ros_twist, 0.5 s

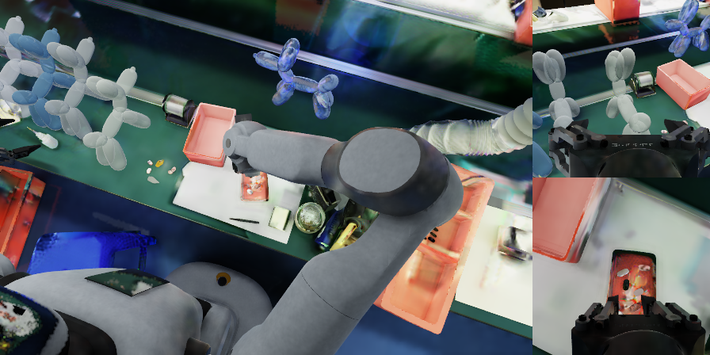R 444 -47 81, 16 7 -98, 44 -90 1, 30. L 296 463 275, 75 -29 -60, -37 -93 -2, 102. Camera 144 -198 966, 31 11 -94, 33 -95 0

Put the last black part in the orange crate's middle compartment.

right_twist: {linear: {x: 0.004, y: 0.005, z: -0.019}, angular: {x: 0.01, y: 0.01, z: -0.01}}
right_gripper: {position: 0.025}
left_twist: {linear: {x: 0.000, y: 0.000, z: 0.000}, angular: {x: 0.00, y: 0.00, z: 0.00}}
left_gripper: {position: 0.102}
